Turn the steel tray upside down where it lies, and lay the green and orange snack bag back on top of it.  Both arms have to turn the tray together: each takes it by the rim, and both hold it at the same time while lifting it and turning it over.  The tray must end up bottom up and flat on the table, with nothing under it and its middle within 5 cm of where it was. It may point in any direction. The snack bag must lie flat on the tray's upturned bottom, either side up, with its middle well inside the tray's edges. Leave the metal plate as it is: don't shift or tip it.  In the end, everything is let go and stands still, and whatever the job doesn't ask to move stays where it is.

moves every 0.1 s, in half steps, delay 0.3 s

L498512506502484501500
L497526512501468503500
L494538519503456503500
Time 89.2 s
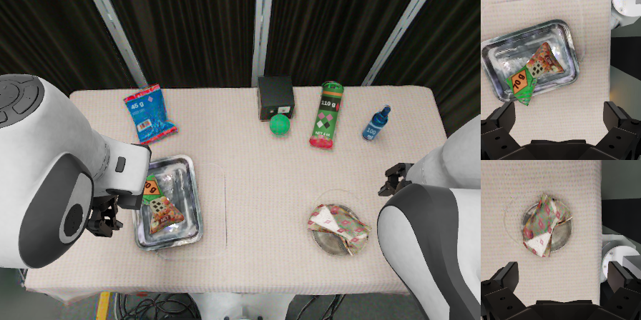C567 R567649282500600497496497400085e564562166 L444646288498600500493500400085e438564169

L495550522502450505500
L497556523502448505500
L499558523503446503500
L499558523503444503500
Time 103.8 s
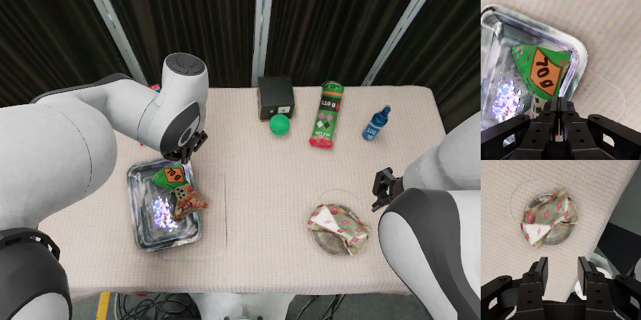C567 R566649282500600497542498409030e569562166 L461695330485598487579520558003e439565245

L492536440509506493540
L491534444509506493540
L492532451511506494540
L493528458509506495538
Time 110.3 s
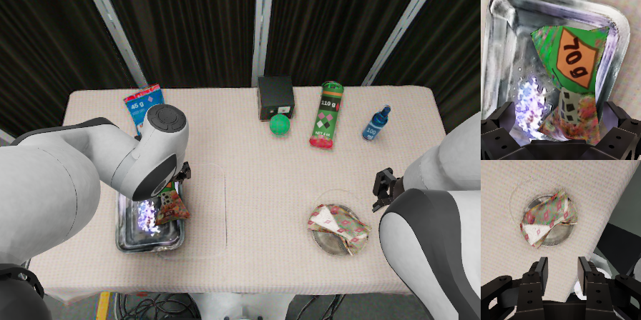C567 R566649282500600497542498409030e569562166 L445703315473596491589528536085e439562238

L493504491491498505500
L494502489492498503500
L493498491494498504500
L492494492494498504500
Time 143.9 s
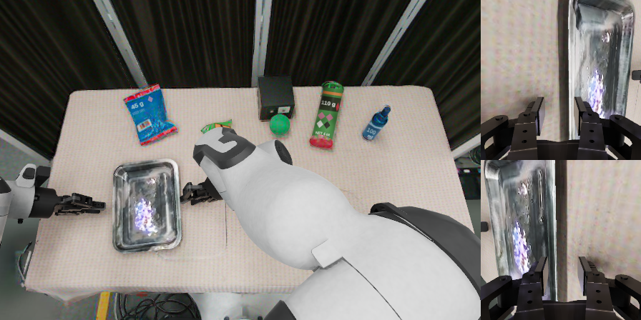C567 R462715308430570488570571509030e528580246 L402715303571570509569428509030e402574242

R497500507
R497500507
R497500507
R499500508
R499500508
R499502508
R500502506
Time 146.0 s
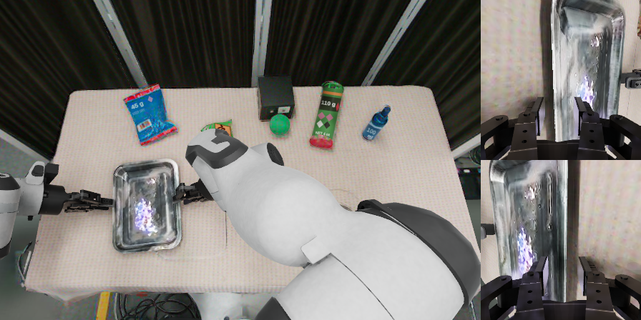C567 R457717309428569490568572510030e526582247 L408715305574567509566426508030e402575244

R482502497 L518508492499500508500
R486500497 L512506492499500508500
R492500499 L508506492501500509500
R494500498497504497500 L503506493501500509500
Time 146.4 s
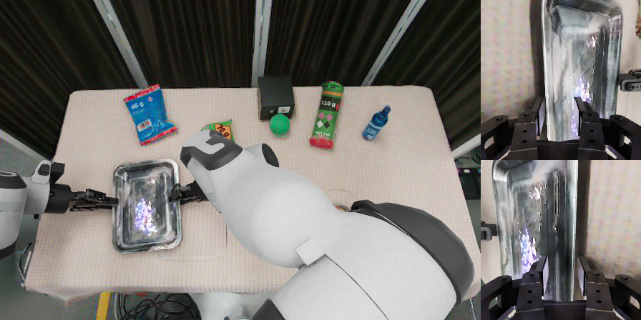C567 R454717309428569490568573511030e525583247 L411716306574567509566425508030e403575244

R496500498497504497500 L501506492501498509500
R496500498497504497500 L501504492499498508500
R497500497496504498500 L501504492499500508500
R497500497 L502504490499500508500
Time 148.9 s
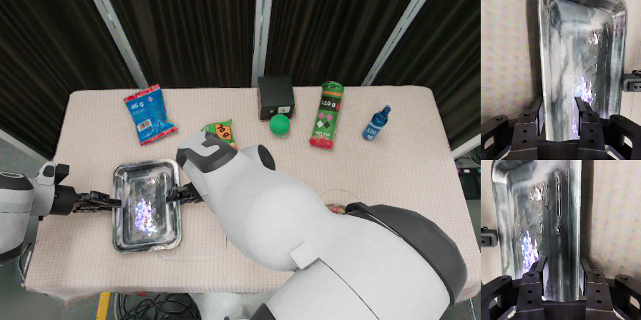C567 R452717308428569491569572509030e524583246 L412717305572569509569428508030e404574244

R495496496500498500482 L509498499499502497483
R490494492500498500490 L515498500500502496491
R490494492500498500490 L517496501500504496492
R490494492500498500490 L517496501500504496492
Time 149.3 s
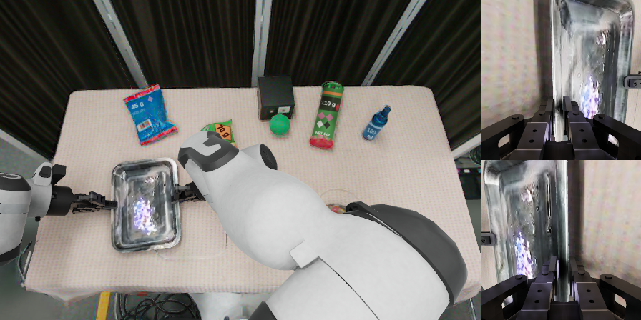C567 R454718309429570491569572508010e524584247 L410717305570571510570429509008e405573244

R492494492 L517496501
R492494494 L517496501
R492494494 L517496501
R492494494 L517496501
R492494494 L517496501
R492494494 L517496501
R492494494 L517496501
R492494494 L517496501
R492494494 L517496501
R492494494 L517496501
R492494494 L517496501
R490494494 L515496500
R490494494 L515496500
R490494494 L515496500
R490494494 L515496500
R492494494 L515496500
R492494494 L515496500
R492480494498498510490 L514484502500504489492
R493468495498498516490 L513472501501504481492
R502446494494500530490 L519450501502504468492
R510424496493500543490 L523430501505504457492
R518406499496502552490 L529418503506504448492
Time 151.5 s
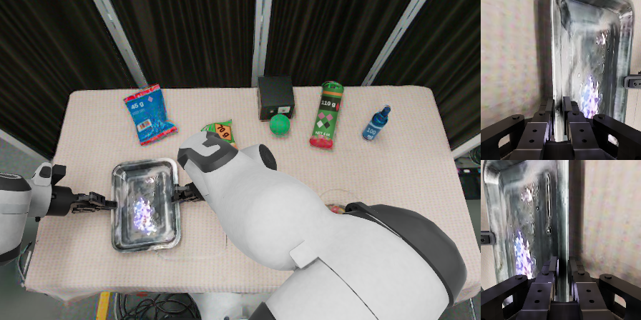C567 R454718309429570491569572509010e524583247 L410717305571570510570429509008e404573244

R523394501498502558491 L531414504506506444492
R524388504499504560491 L531416504507506442493
R526386506499506560491 L529422503507506442493
R526386506499508560491 L524428504507506442494
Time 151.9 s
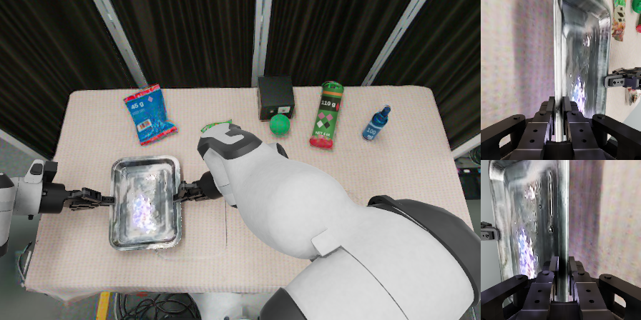C567 R456713309421560488560580506009e528582248 L412709306580559511559419508007e403574242

R527392507497510559492 L526424506506506438494
R529402508499510556493 L526422506506506438494
R525402508499510556493 L521426507507506442494
R518410508499510549493 L516442504505504450493
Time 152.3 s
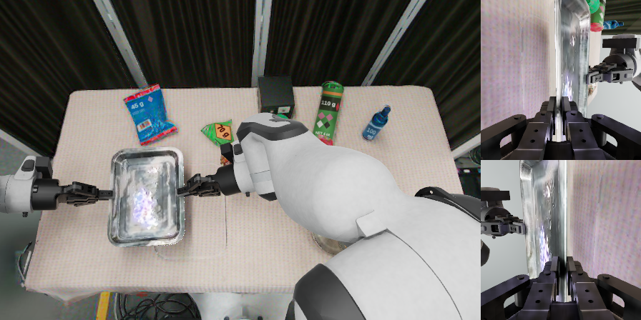C567 R461697309407533486533594502007e537579251 L417694306593535510535406504006e399575241

R513420510501510544493 L511454505505504457493
R505442509483510530493 L504472502485502468493
R499460508466510519492 L497486501465500475493
R495472507438508509492 L494496500435500480493
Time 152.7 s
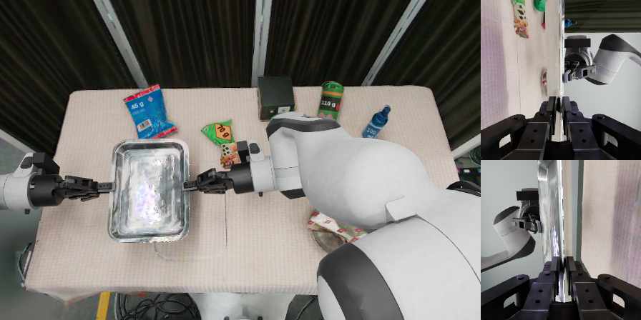C567 R466687309402512487512599499008e543579253 L422683307599511509511401501007e395579242

R492478508416508504492 L492496499413500481493
R492480508396510500492 L494496500391498481493
R494484510382510497492 L496498500377498479493
R497486512370510494492 L497498501366498479493
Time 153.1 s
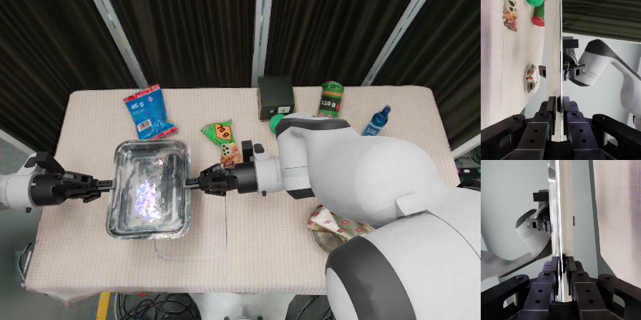C567 R467683309401505488507599485008e545579254 L423681308600504509503401513007e393581243

R497488512360510492492 L499496502358498478493
R497490512353508489492 L499494502351498478493
R498494510347508489492 L499494502347498478493
R496496509349508488492 L498492504342498478493
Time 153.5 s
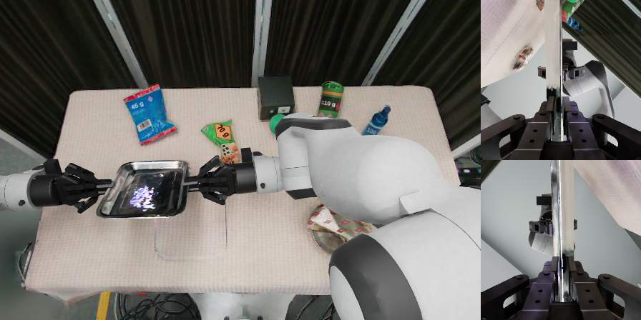C567 R466681309401502488510568428008e546579254 L422681307600504509497430572007e395581245

R497498507389506491492 L498492504388498482493
R495500507385506489492 L498492506387498481493
R494502504377504488492 L495492507378498482493
R492504503363504487492 L494492508363496480493
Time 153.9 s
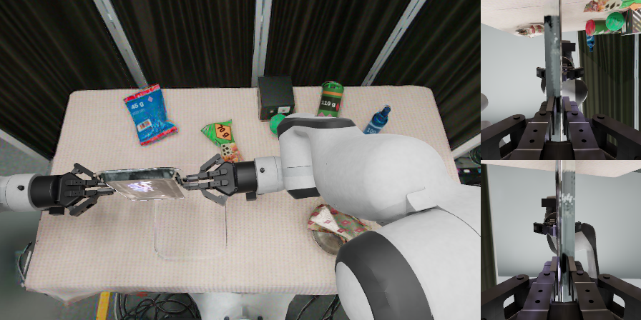C567 R467680310401500489511501401008e548579255 L422681307600503508492498600007e397581248

R493504501359504485492 L494494510361496481493
R493506501361502486492 L494494510362496482493
R492506499370502485492 L493494512371496483493
R493506497380502487492 L493496512379496485493
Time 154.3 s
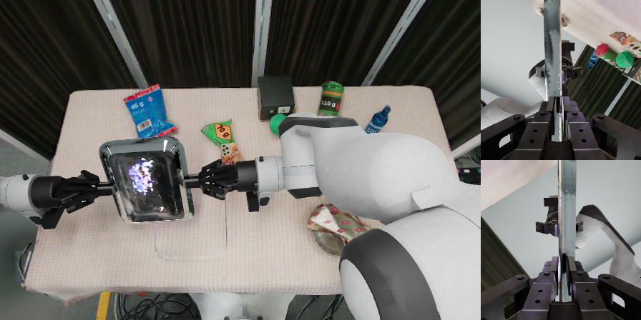C567 R467680311401500490508442419008e549579255 L423681306600503508492558581007e399581250

R493506495399502488492 L492496514399498487493
R492506494415500491492 L492498514417498487493
R492522492445500492492 L492518514445498492493
R492540492469500491492 L492536514468496498493
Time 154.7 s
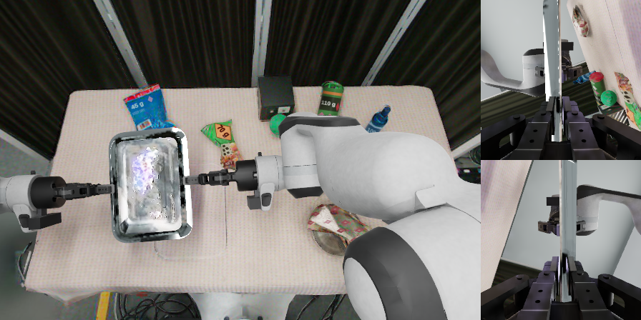C567 R467680311400500491503405470008e550579255 L423680305600502508496595530007e401581251

R494570493485500483492 L492568514484496508493
R494594493493500475492 L489592515488496519493e507534542
R494584493497500477492 L489584517492498518493e510530539
R494588493499498471491 L489594517495498528493
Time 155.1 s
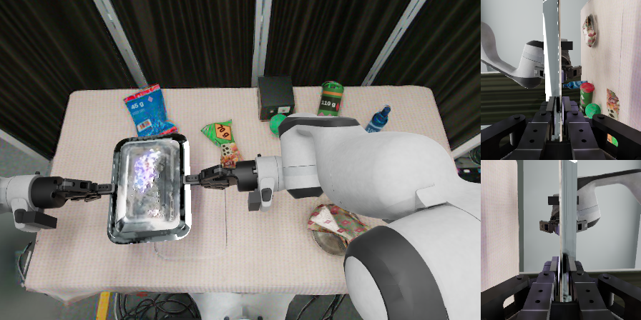C567 R467681311400501491499400496008e550579256 L423681305600502507498600504007e402581252

R494594493501498466491 L486602518496498535493
R492582492502496468491 L485592515497498533493
R493580491501496466490 L485588511497496533492
R494574489501494466490 L486582507497496533491
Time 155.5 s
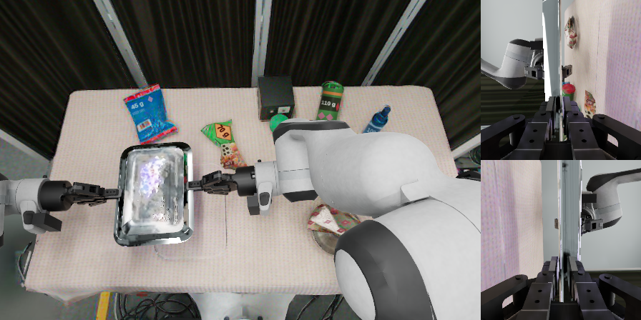C567 R467694312401513493487401499010e548582258 L423692306599513507487599500008e404584257

R496570488501494466490 L487576505497496533491
R498552488502494475490 L490556504496496524491
R498546488501494477490 L490546504497496523490e528496511
R500542489500494478490 L491540505497496523490e530494510
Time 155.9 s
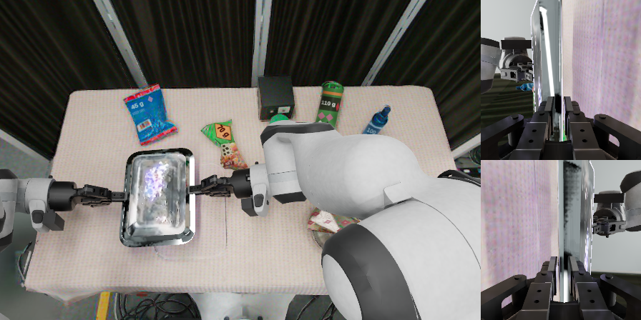C567 R467704312404529494471404498011e545583258 L422703307596528507472596499010e407584259

R499540491500496478490 L491538505497496523490
R499536491502496479490 L491534505497496523490
R499530491501496483490 L491526505499496519490
R499528491502496486490 L490522502498494516490
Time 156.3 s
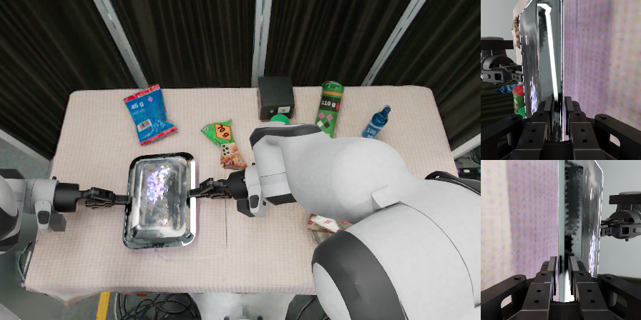C567 R467710312408539493461408497012e542583257 L422710307592538506462593498011e410584261

R499528493501496487490 L490520502498494514490
R499528493501496487490 L490522502498494514490
R500526494500496489490 L490520502497494512490
R496518494499496493493 L493516501498496510490
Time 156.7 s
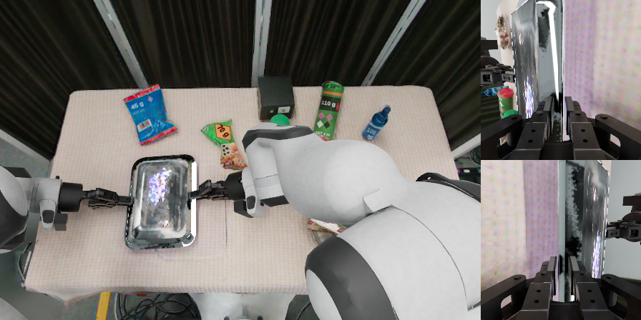C567 R467713311411546494454411497012e541583257 L422714307589545506455589498011e413583261

R496512494500496496493 L492512503499496508490
R496508494499496497493 L492508503498496506490
R496506494 L492508503498496506490
R496506494 L492508503498496504490
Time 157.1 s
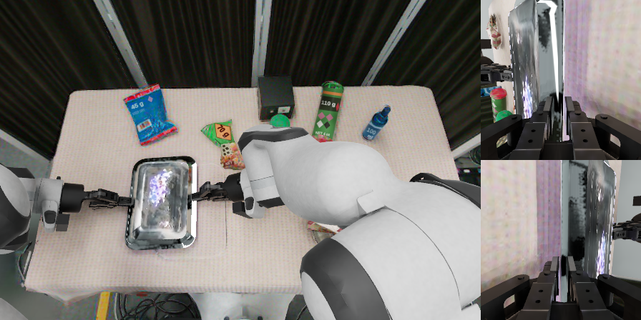C567 R468716311413549494451413496007e540584257 L422715307588548506452588497011e414583261

R496506494 L493508501498496504490
R496506494 L493508501498496504490e509500504
R496506494 L492506503498496504490e509500504
R498506495 L492506503498496504490
R498504495 L494506504
R500502496 L496504505
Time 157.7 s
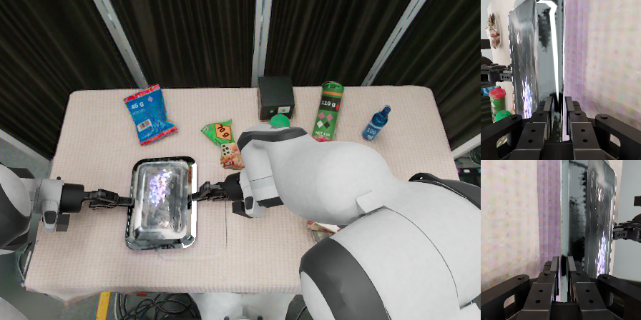C567 R467716311414550493450413496007e539584257 L422716307587548506452588497011e414583261

L496504505
L495504507
L495504507
L495504507
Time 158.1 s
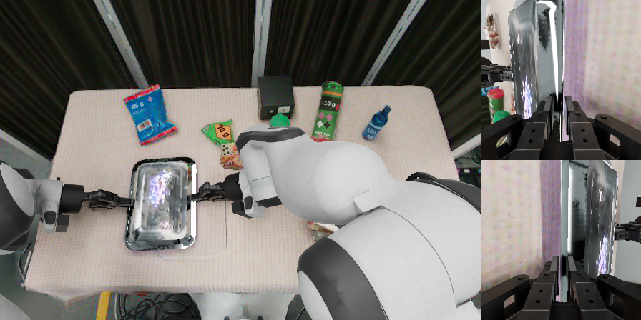C567 R467717311414550492450414496007e539585257 L421716307587549506451587497011e415583262

R499496497500500500523 L497500507499496502519
R497492497500500500523 L497498507499496502519
R499492497500500500522 L497498507499496502518
R505492504500502500514 L493500501498498504510
R519492512500504500506 L482502497
R500500500500500500500 L500500500500500500500
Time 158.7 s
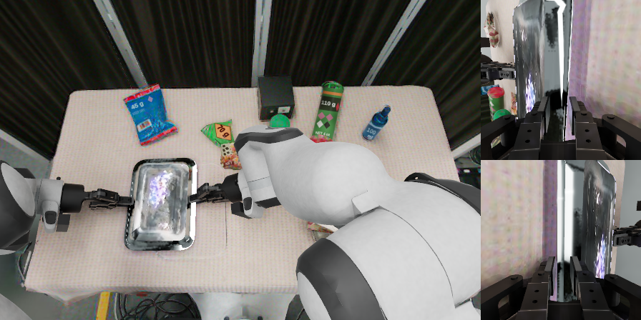C567 R466717310414551491450414495020e539585257 L422715307587549507451587497024e415583262

R500500500
hold
hold
L496500498
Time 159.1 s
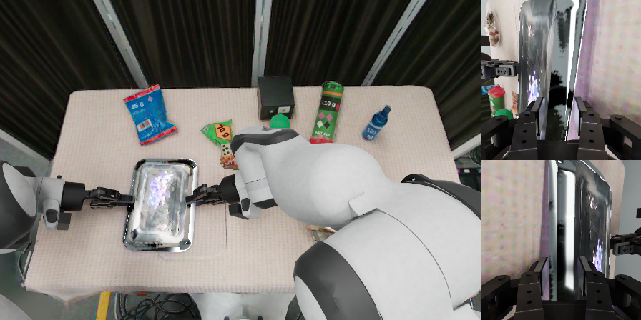C567 R465717308415551489449414493030e538584256 L422715308587549507451587498030e415582262

L494500498
L494500498
R504494502 L493500497497498501500
R506490502497506501500 L490500498495500502500
R512490503497506501500 L484500498
R518490503499506502500 L477502497
R526492504499506502500 L469502496
R534492506 L461502495
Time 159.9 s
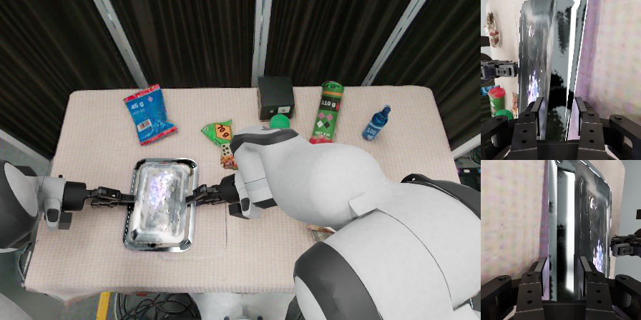C567 R465717308415551489449414493030e538584256 L423715308587549507451587498030e416582262

R545492506 L450502495
R558492507 L444502494
R572490508 L437500491e485520511
R582486510 L433500490494502500500e483522515
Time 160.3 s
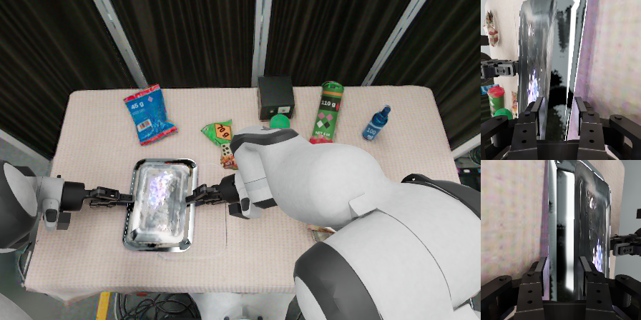C567 R465717308415551489449414494030e538584256 L421715308587550507451587498030e415582262

R584460511503504493500 L436480488493504501500
R582434512503502486500 L441464486492506503500
R574412535506500474540 L438432487495508507500
R568396561509498463540 L432404487500510511500
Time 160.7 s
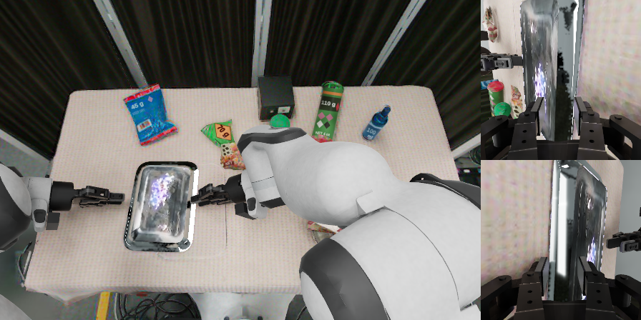C567 R470717309415551489449414495030e540583256 L415713309586550510450587497030e414582261

R554412583512494462540 L434404488502510512500
R540434597511494463540 L443416487504510510500
R531462604509494467536 L452436485503512508500
R528486585506496474527 L466462484500510506500e508488490
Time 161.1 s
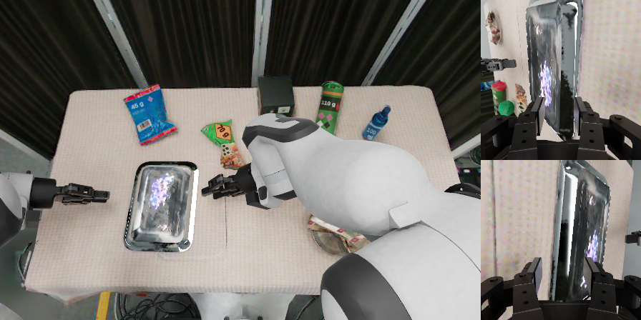C567 R479708313422561487439421492045e543577251 L407705308585552509448585500030e414579258

R528498589505496476519 L475484483497508503500
R529504598506494474511 L483498484495508502500
R530504612508492471500 L486504486495508502500
R525502597507494477500 L486506486495506502500
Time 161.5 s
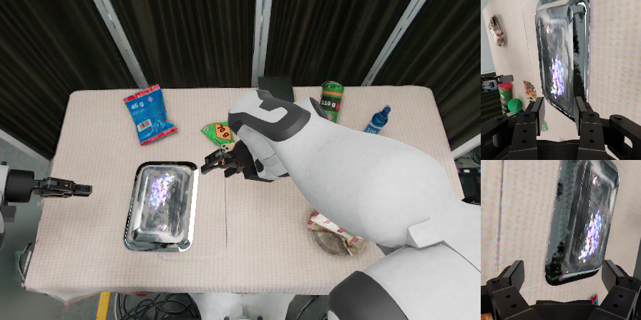C567 R481700324432572487429431485074e543574247 L402694308583555509445583506030e415574252

R523500601505494476500 L485506485495506502500
R524500594505494476500 L483506484495506502500
R526498595503492477500 L483506484495506502500
R524496588502494479500 L483506484495506502500
